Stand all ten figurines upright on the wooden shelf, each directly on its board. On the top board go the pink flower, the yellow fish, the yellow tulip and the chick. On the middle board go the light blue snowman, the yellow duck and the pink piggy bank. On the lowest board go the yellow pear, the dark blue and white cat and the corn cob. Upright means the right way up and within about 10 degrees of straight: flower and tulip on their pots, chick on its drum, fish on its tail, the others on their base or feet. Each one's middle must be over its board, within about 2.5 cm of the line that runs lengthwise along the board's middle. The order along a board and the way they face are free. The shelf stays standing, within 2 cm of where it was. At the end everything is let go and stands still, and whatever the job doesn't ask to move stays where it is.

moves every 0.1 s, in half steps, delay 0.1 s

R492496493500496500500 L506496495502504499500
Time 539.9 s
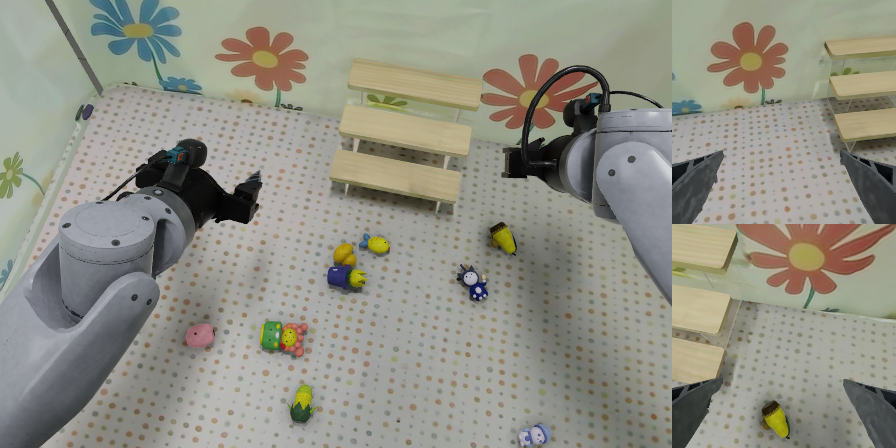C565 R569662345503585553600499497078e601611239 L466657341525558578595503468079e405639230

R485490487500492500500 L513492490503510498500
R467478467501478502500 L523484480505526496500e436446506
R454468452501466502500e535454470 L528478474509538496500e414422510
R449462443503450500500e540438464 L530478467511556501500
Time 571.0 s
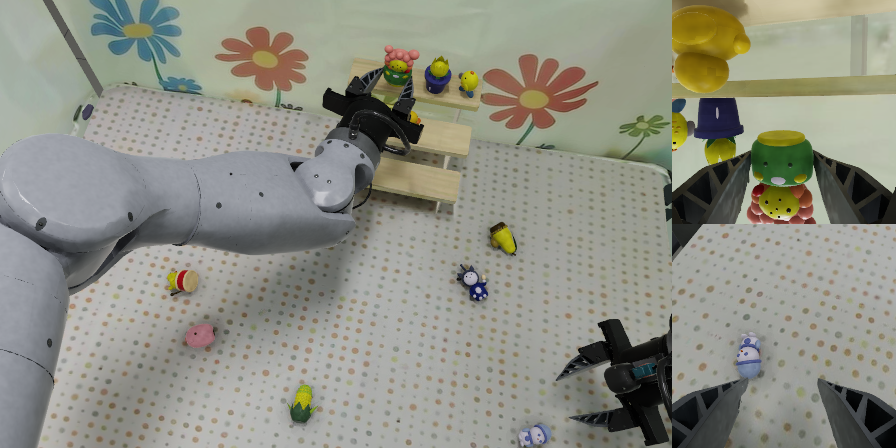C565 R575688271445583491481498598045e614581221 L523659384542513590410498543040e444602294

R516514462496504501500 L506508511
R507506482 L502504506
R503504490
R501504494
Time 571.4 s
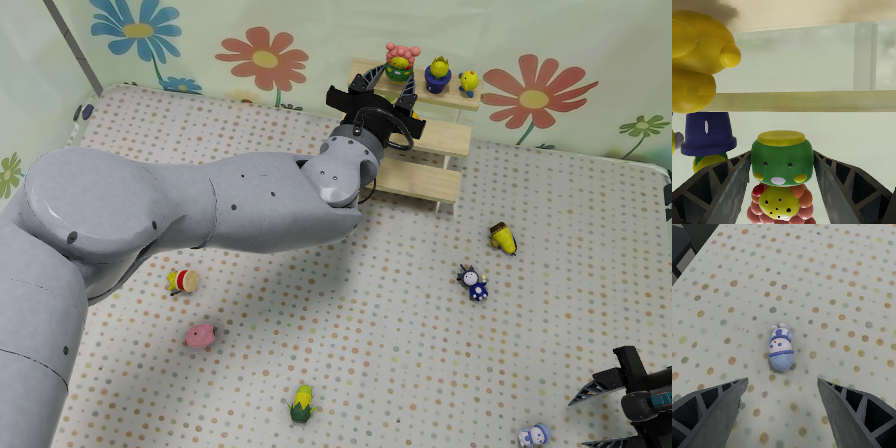C565 R578690266444582491483500599045e614582217 L524661387541512590409498542040e448605293

R501504494
R500504497
hold
hold
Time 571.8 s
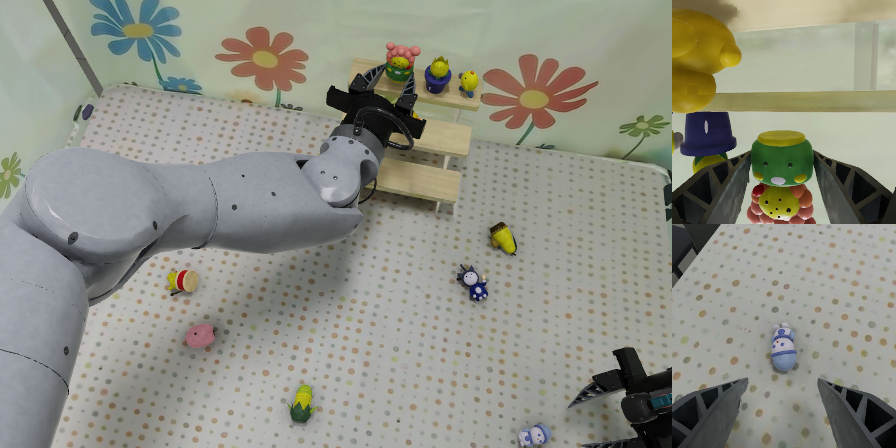C565 R578690265444582490483500599045e614583217 L524661387541512590409498542040e448605293

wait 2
R494508499 L501504502
R488516497501502502500 L501506502
R476536491 L502512503
R464550490498502501500 L505516506503502500490
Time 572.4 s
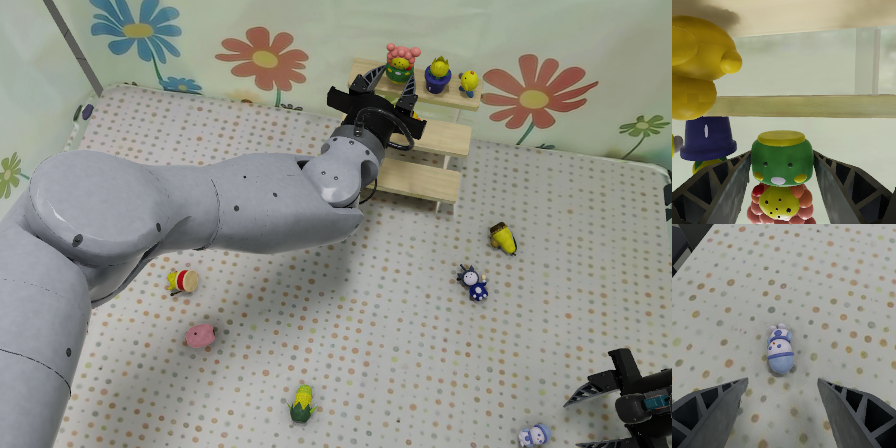C565 R576693265443582492485499599045e614583219 L524662387541512590409498542040e449606293

R465550487 L504516505
R469544489 L500514503
R481528492 L501508502
R491514494
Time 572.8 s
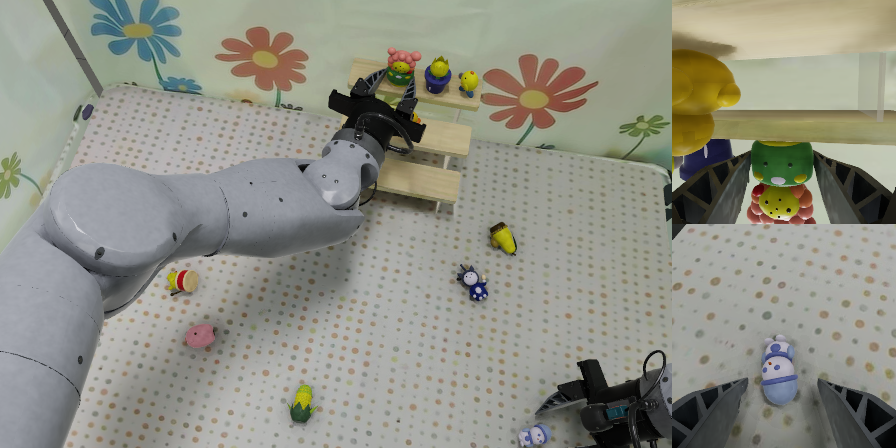C565 R570701264443582492485499599045e613586225 L525665388542511590410497543040e451608292

R499506498499500498463 L500500500499500498514
R500502500500500500463 L500500500499500498511
R500500500500500500477 L498500501500500500508
R502500499500500500485
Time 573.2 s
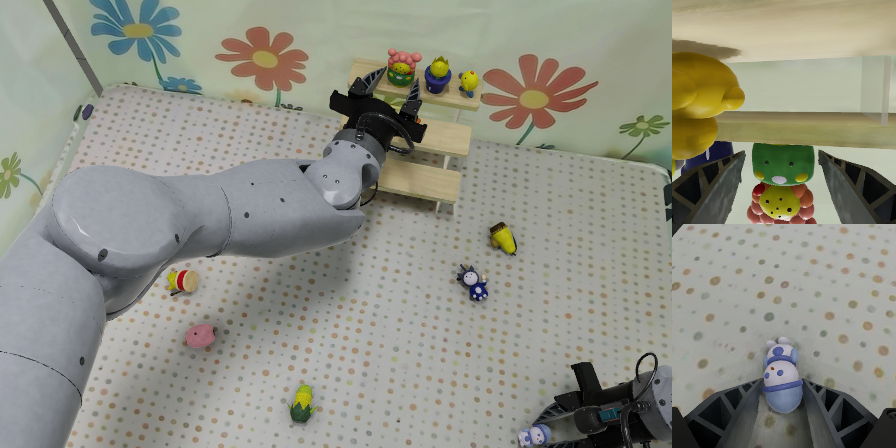C565 R569703264443582492485500599024e612586226 L525665388542511590410498543049e451609292

R500500500500500500485
R500500500500500500485
hold
R502496499 L496498495
R502490499 L494498489
R506472501 L488490471499500498500
R508458504 L482486456497498500500
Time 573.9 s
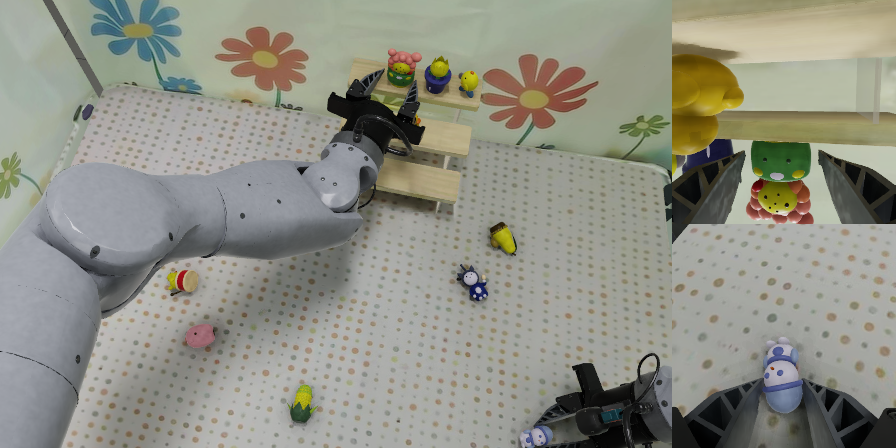C565 R569701263443582491485500599024e613585224 L524664386542511590409499542049e449607292

R503448533517486479490 L471490452469484486500
R495444559531472461490 L466494453444472473500
R470440596535470463490 L459490453436466466500
R461448613533472467490 L449498453436464466500
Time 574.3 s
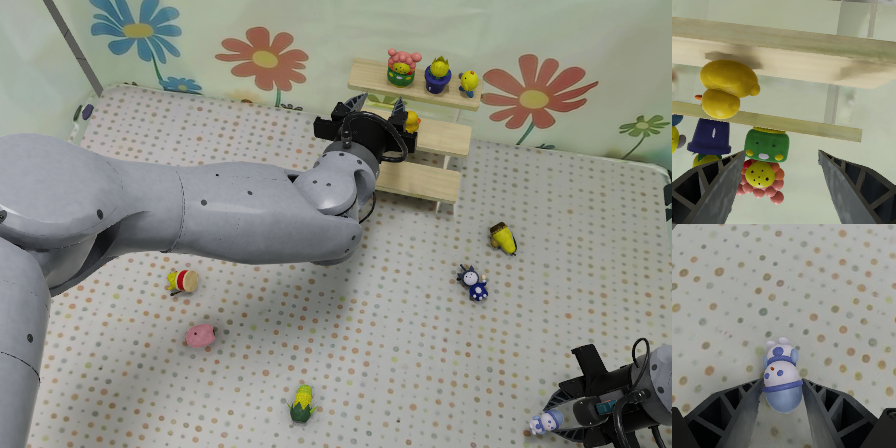C565 R570693270460592495472493596024e614581220 L517665376531533589405519525049e438601294

R457456621530472467490 L439508453438466465500
R455460622527472467490 L434512453439466466500
R454462621526472468490 L422518451438464469500
R454464621524472469490 L423518448438464469500
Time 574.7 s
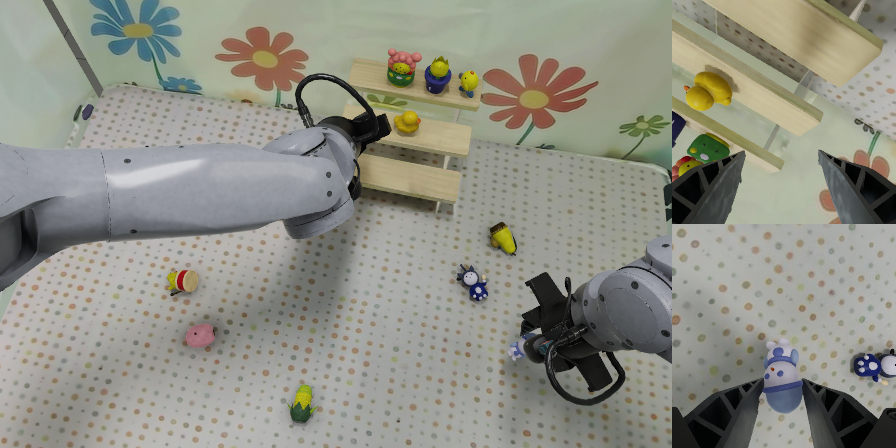C565 R563685293484598509453484587024e609576236 L503669366521566572412545485049e424598291

R455464622524474469490 L418520449438464469500
R455464622522474470490e434486591 L415522449440466468500
R454464621522474470490e428488583 L410526445441466469500
R454468621522476470490 L402528444441466472500
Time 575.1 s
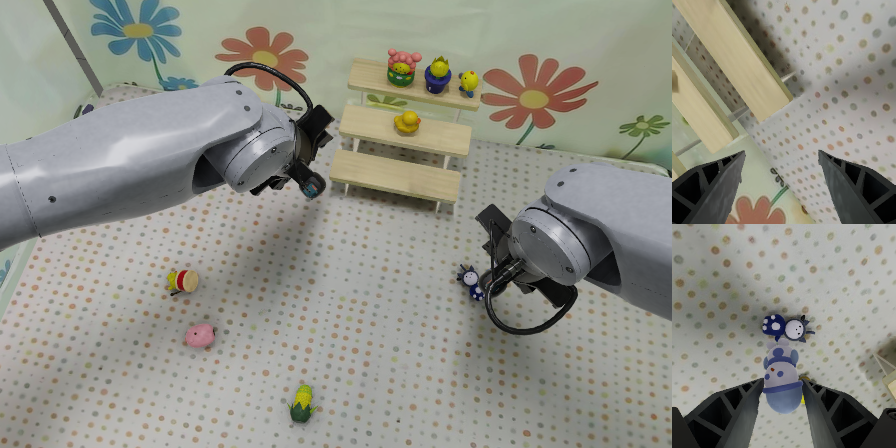C565 R556678318503597525435483574024e597571254 L488674354525588541432546443049e410598284

R453468619522476470490 L398530442445466474505
R453466619524476469490 L394532440446468476505
R453468619523476467490 L389536434450470478500
R454470618523474467490 L386536434454472480500e452510444
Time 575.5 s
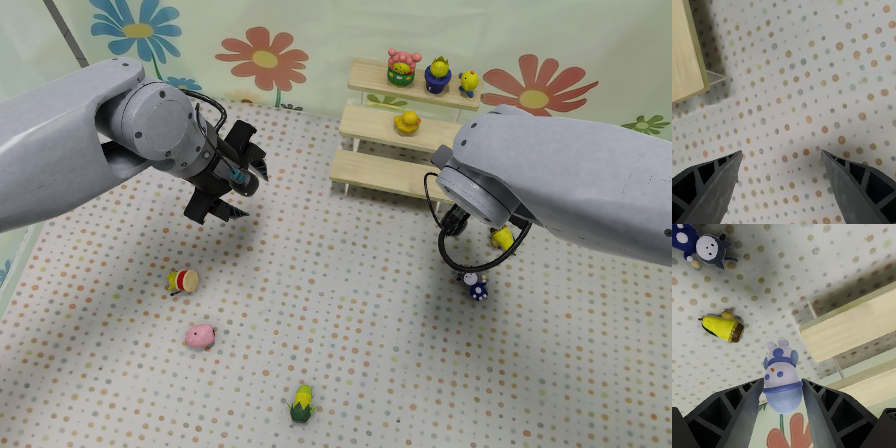C565 R549671342518589542421488560024e581570268 L468680340537592510456527415053e399598275

R463486609522476470490 L382538429459476483500e455510444
R471500600521478471490 L384538428465478484500
R484516568513486480490 L399534437474484489500
R492522542506492491490 L413530448480488493500
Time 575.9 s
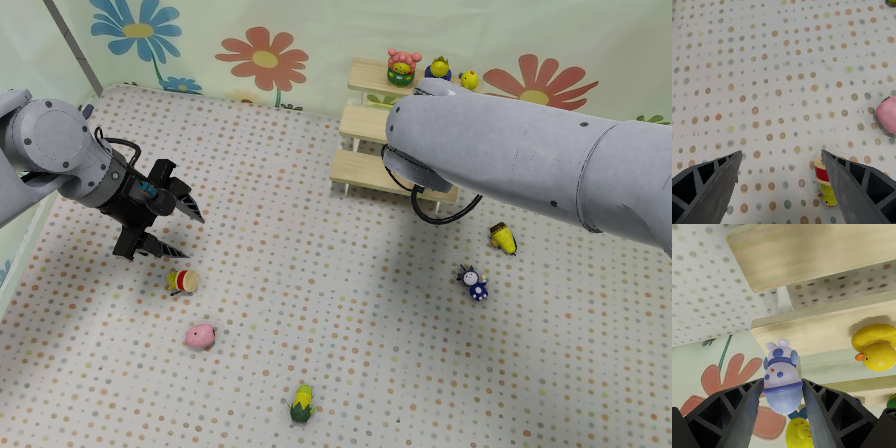C565 R543668364527576559411497545024e565573276 L446687326549587492472507404054e390599265

R499520521 L446518463486494495500
R501512512 L465514477494496499500
R498506504 L489506489
L496502495
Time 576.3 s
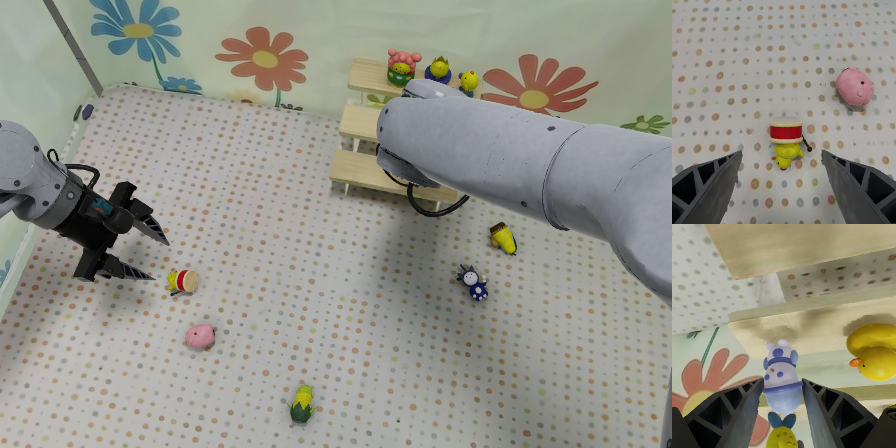C565 R543671368528575560410499543024e560577278 L436690320552585488477501403054e387598261

L503500498
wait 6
R502502503 L506508498
R502504506 L512516496
R503508508498500501490 L525538493498500504500
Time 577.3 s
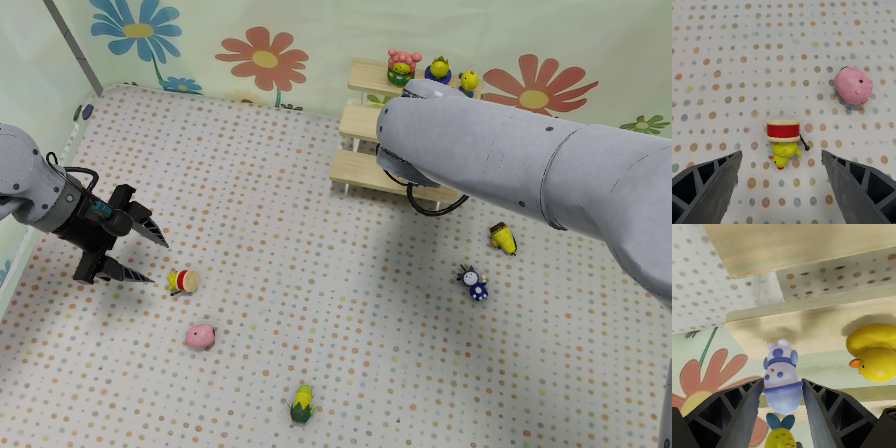C565 R543671369528575560410499543024e560578278 L437691320552584488477501403054e388599261

R502514509 L533556490499500506500
R502514506 L534556489
R500512500 L527550489
R500506500 L516530495
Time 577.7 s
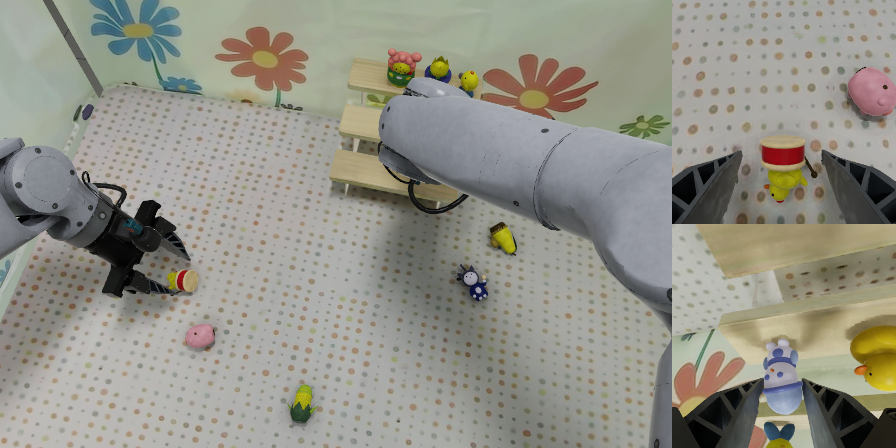C565 R544674370528575560410499543024e559580278 L443700318551585488477501403054e390602263

R500504500 L508516497
R500502500498500501518 L498506501500500503460
R499502498498500501518 L497504500498500501460
R499502498498500501513 L498500501500500500474
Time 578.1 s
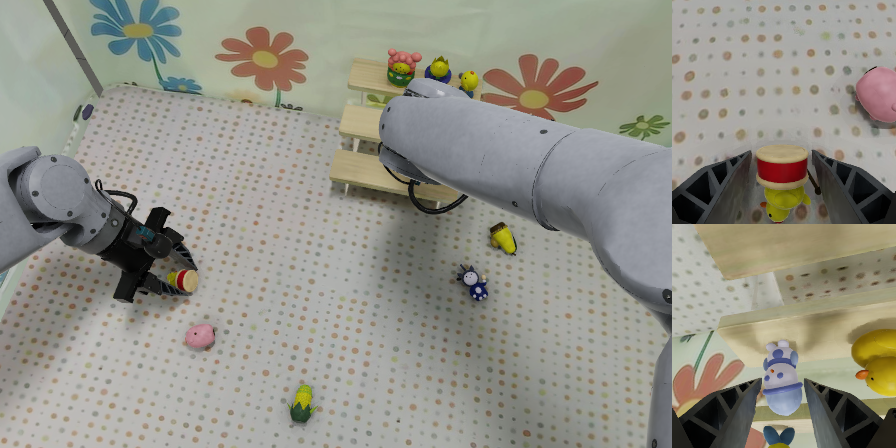C565 R544674371527575560410499543033e559581278 L445703317550586488477500403036e391604264

R500500500 L498500501500500500484
L498500501500500500484
L498500501500500500484
R500498497 L498496501
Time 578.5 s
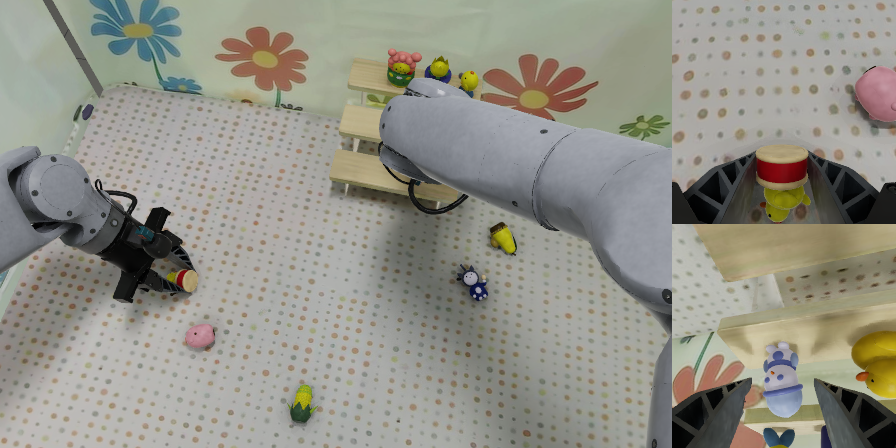C565 R544674370527576559410499543040e559580278 L444703317550585488477500403031e391604264

R499494496 L497490502
R497484492 L495470504504500502490
R494476489 L491452504505502504490
R490460480499494498500 L503444520531516517490
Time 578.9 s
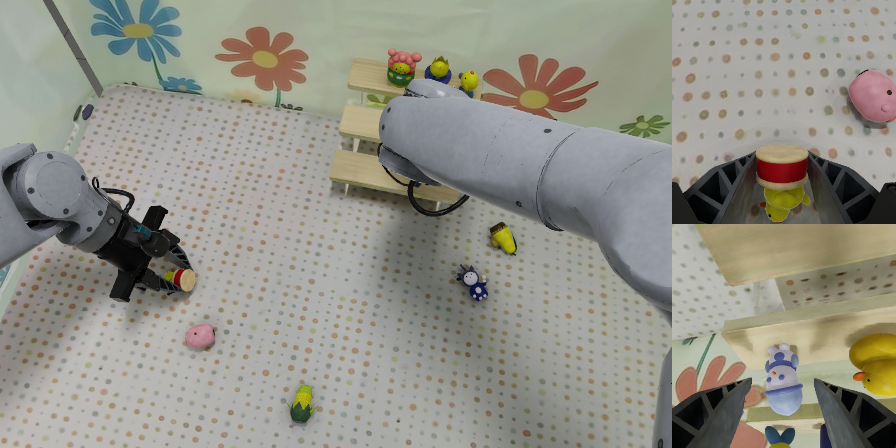C565 R543673369527576559410499543040e560578278 L444700317549586488476500403031e390602263

R488448471498486497500 L518444537554530531490
R493456465491464494500 L552442548557536532490
R500474460484448492500 L569448558554534531490
R516498452477446493500 L585452568554534531490
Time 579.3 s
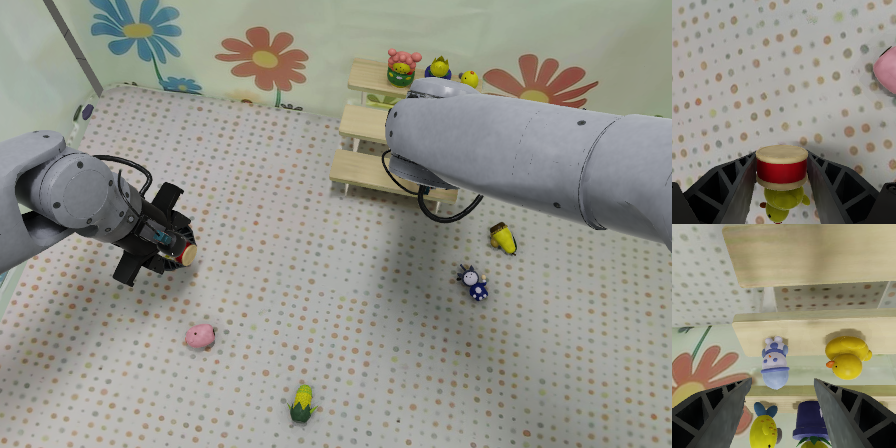C565 R539666362517579559403503524040e565570275 L447690326528595513455525414031e387597262

R522512450472448493500 L592454571553534530490
R527524447467454493500 L595456571550534529490
R526528445463458491500 L594458569549532531490
R525530443460462490505 L595458571548532529490
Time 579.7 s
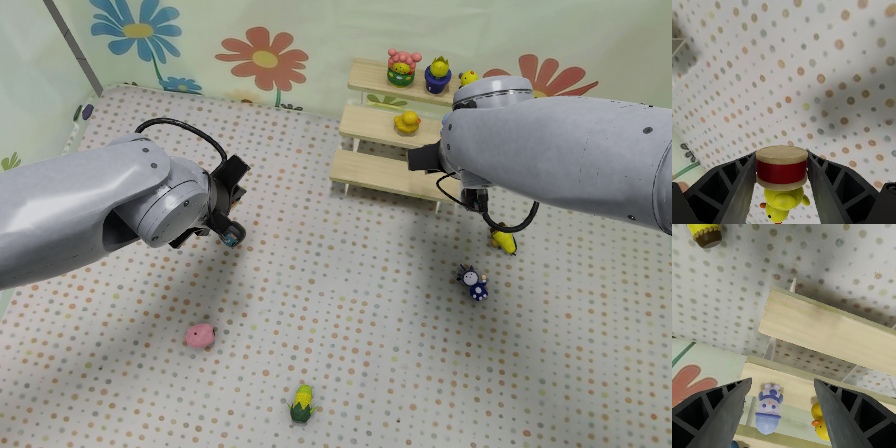C565 R542671351501590543402508485040e572564271 L463681342512589545430539440031e395599271

R525532441458466492505 L594456574548532529490
R525538433457472490500 L590456577548530529490e575518551
R525546428457476490500 L590458575548528529490e576516547
R522548427463482491500 L589462573548528529490
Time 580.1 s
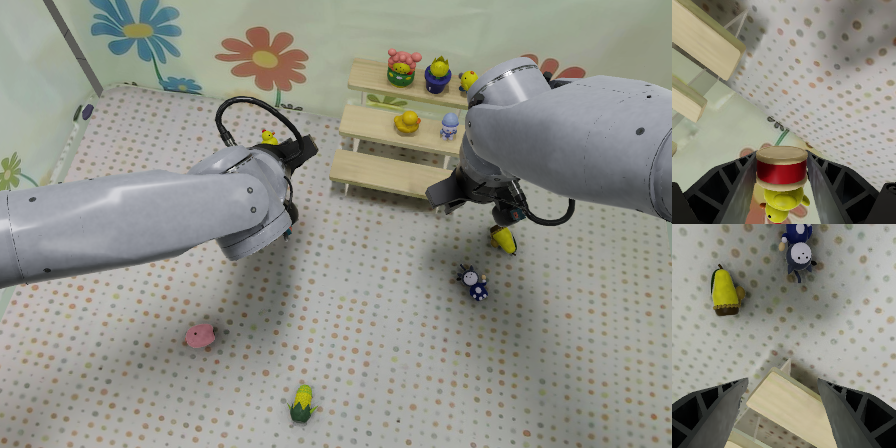C565 R547678337499599512409505459045e569565273 L481671358507569572411537472031e409602283

R521548429470490490500e464512515 L589462573549530531490
R517540439480494493500e466502511 L586460576549530531490
R516528455487494493500 L584462577550530532490
R509516473492496496500 L576478580547528532490
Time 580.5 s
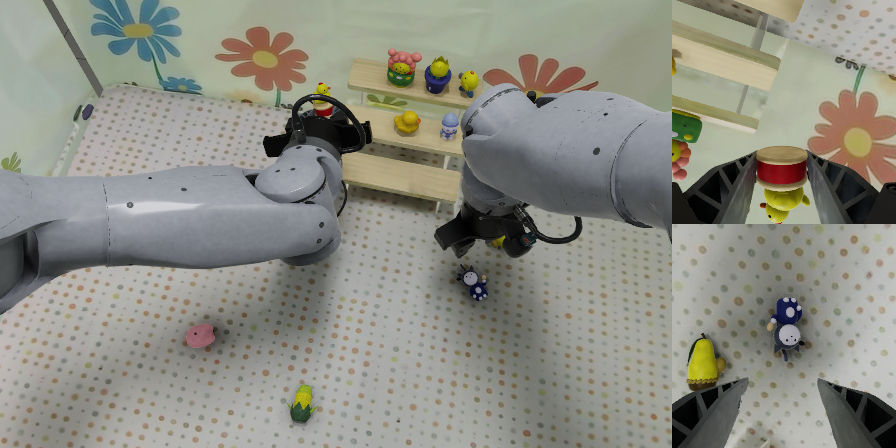C565 R550686323504600493412500452045e564567275 L498663374512541590402521504031e425604290

R505510481 L568494582545526529490
R504506489e478492504 L543510563529514518490
R505502496e474490505 L520524543512504509490
R505496504 L510518523
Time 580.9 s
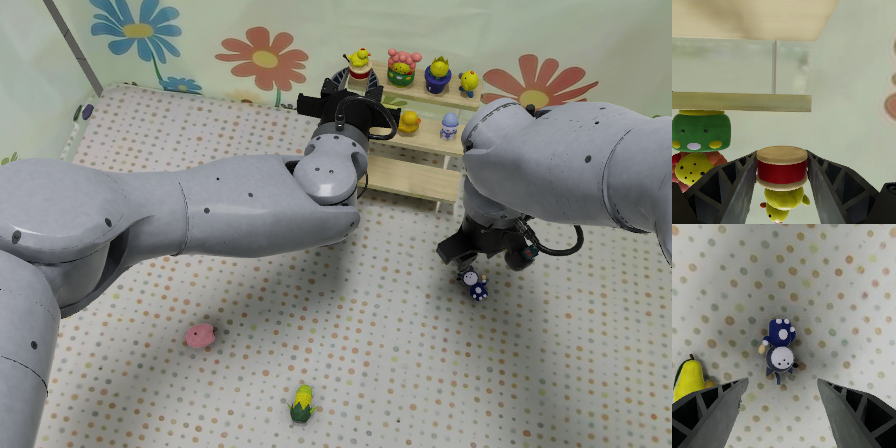C565 R551689320504599490412499452045e563567276 L510662388521520596402501521031e440607292

R500496503 L503510513
L502504506
hold
hold
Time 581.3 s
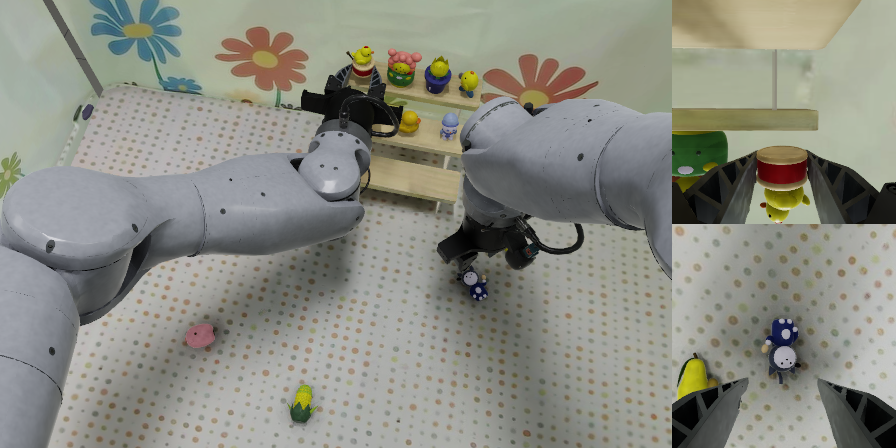C565 R551688320505599490413500451045e561566276 L511664391521519596402500521031e444609291

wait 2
R502510499 L500504500
R502520499 L501508502
R504544495 L502514503500502500490
R504564492e480546513 L502516506503502500490
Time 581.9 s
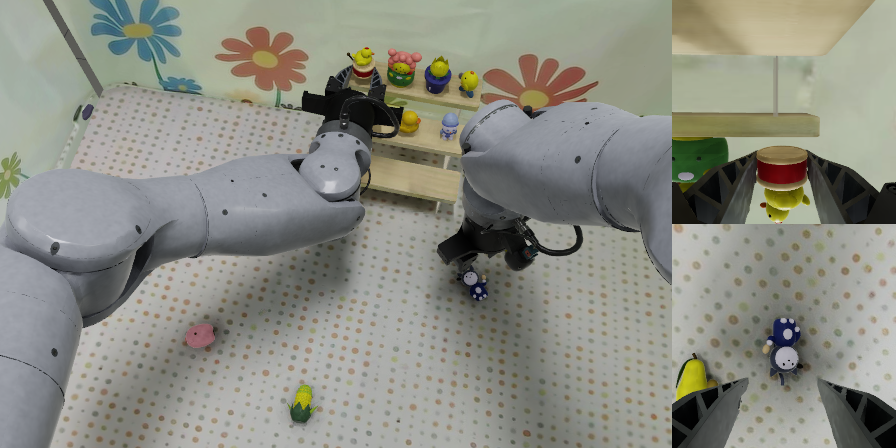C565 R552691320505599491413500451045e560568276 L511665391521519596402500522031e445610291

R504564489e479548511 L498516504
R503556490 L501514502
R500534493 L502508499
R500518493
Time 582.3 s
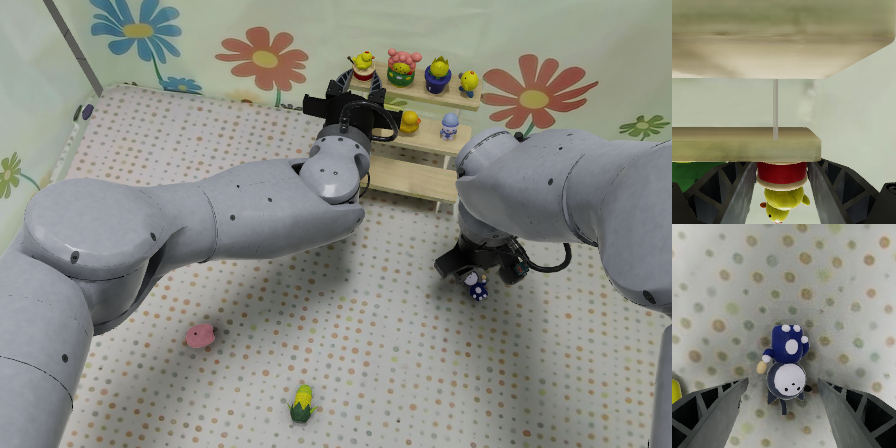C565 R552701319505599491413500451045e558576278 L511667392522518596402500522031e447612290

R500506500497500500463 L502502499500500500514
R500504500497500500463 L500502500500500500511
R499504498500500500477 L500500500500500500508
R500504497500500500483
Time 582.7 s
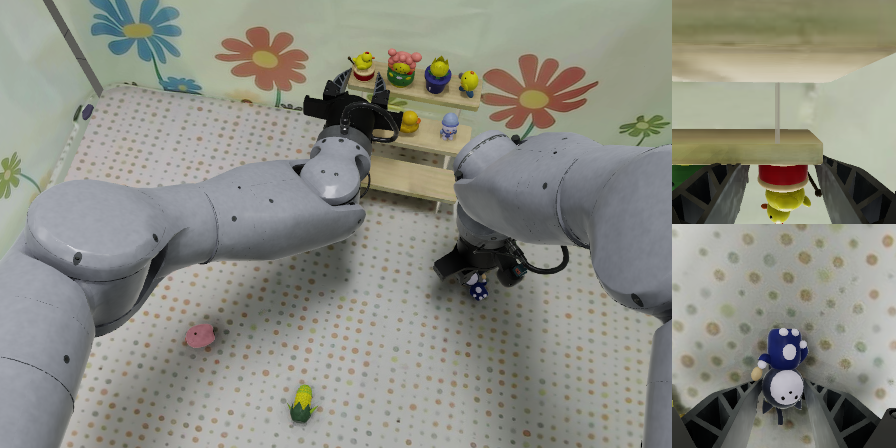C565 R552703319506599490413500451025e558577278 L511668392522518596402500522041e447612290

R500502497500500500483
R500502497500500500483
R500502497
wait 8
R500498497 L498500494
R500496497 L497498490
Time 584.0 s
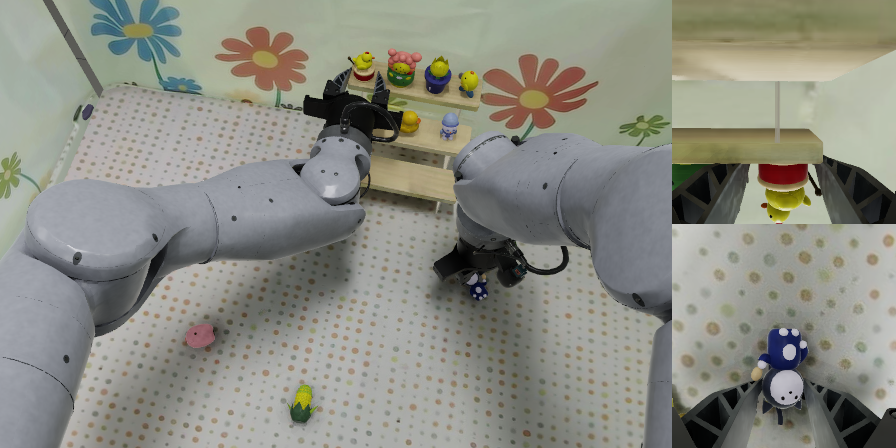C565 R552703319506599490413500451025e558577278 L511668392522518596402500522041e446612290

R499482498 L494490472
R500468503 L491484459
R499450511516496508490 L478490431490524507500
R492438516532490516490 L463498410482548516500
